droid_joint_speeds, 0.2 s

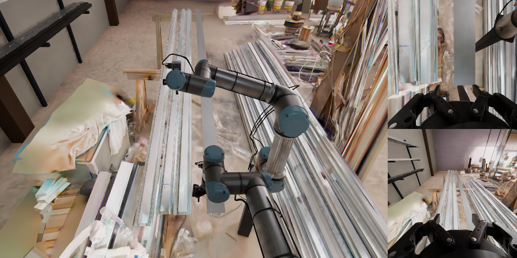R joints 100 -88 72 -86 -147 -104, 533 -382 1327, 25 -81 -53, -96 -29 1, 87. L joints 19 -99 110 -101 -90 -178, 260 26 1000, 0 0 -100, -96 -28 0, 87. Camera 182 578 1912, 20 -72 -66, -96 -28 1

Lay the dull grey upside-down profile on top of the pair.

[0.00, 0.00, 0.00, 0.00, 0.00, 0.00, 0.00, -0.01, 0.00, 0.00, 0.00, 0.00, -0.01, 0.00]
